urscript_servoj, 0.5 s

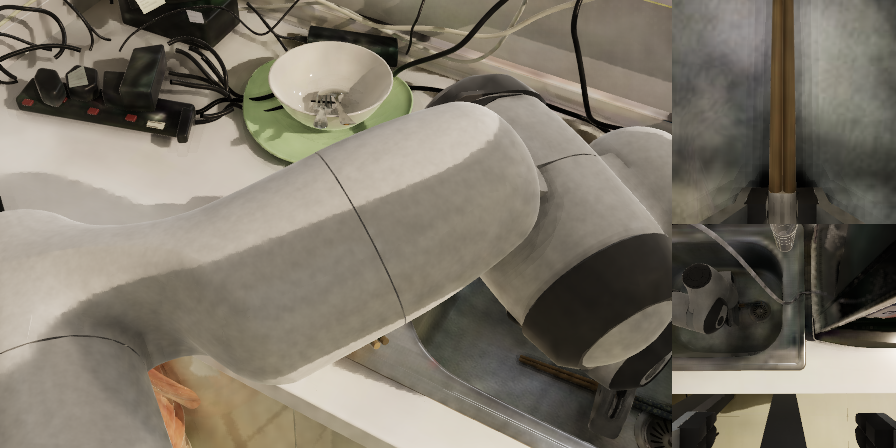R joints -1 -43 -1 -156 0 116 44, 330 -260 354, 5 1 -100, -2 -100 -1, 78. L joints -36 75 7 -85 -19 160 -67, 545 -52 -195, 1 -1 -100, 100 9 1, 14. Camera -117 7 733, 59 32 -74, 49 -87 1
servoj([-0.0154, -0.7548, -0.0159, -2.7212, 0.0019, 2.0220, 0.7766]) # right
rq_move(0) # right
servoj([-0.6329, 1.3148, 0.1144, -1.4875, -0.3278, 2.7895, -1.1715]) # left
rq_move(209) # left

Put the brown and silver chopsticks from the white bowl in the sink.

servoj([-0.6484, 1.1950, 0.1262, -1.6018, -0.3208, 2.7770, -1.1697]) # left
rq_move(226) # left
